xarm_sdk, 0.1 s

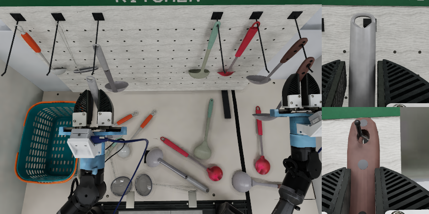R 398 -388 510, 95 2 32, 4 -100 -3, 18. L 356 165 519, 98 -2 22, -2 -100 1, 24. Camera 148 4 1021, 32 -2 -95, -2 -100 1
right.set_servo_cartesian([397.9, -388.1, 509.8, -6.0, -71.3, -172.3])
right.set_gripper_position(162)
left.set_servo_cartesian([355.6, 164.5, 518.8, 2.5, -77.3, 176.4])
left.set_gripper_position(212)

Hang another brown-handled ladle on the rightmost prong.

right.set_servo_cartesian([397.7, -385.2, 511.8, -4.2, -71.1, -173.5])
right.set_gripper_position(0)
left.set_gripper_position(0)
